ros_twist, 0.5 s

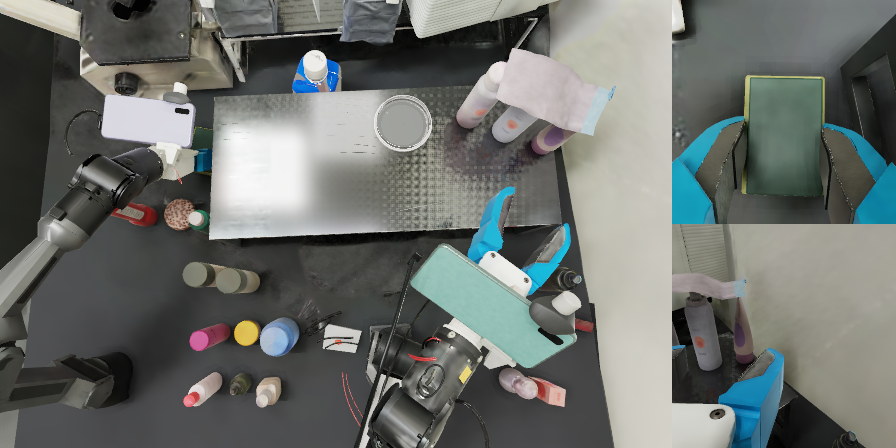R 192 -464 297, 69 -67 -26, -70 -72 0, 74. L 429 66 19, 45 -13 -88, -27 -96 1, 56. Camera 120 -193 855, 15 0 -99, -10 -100 -1

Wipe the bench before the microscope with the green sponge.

right_twist: {linear: {x: 0.000, y: 0.000, z: 0.000}, angular: {x: 0.00, y: 0.00, z: 0.00}}
right_gripper: {position: 0.074}
left_twist: {linear: {x: 0.000, y: 0.000, z: 0.008}, angular: {x: 0.01, y: -0.01, z: 0.00}}
left_gripper: {position: 0.080}
